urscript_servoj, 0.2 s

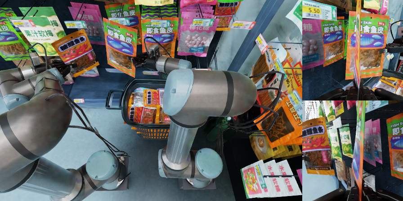R joints 87 -79 129 -204 -28 -195, 513 118 564, 48 85 -21, 85 -51 -14, 3. L joints 126 -87 116 -122 -163 263, 452 396 574, 57 -77 -29, -79 -61 7, 3. Camera -154 24 1172, 55 -1 -84, -2 -100 0
servoj([1.5101, -1.3775, 2.2502, -3.5603, -0.4935, -3.4027]) # right
rq_move(246) # right
servoj([2.2005, -1.5101, 2.0298, -2.1354, -2.8524, 4.5940]) # left
rq_move(247) # left

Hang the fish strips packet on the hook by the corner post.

servoj([1.4930, -1.3479, 2.1972, -3.4743, -0.4327, -3.4734]) # right
rq_move(254) # right
servoj([2.1994, -1.5101, 2.0308, -2.1396, -2.8525, 4.5910]) # left
rq_move(255) # left
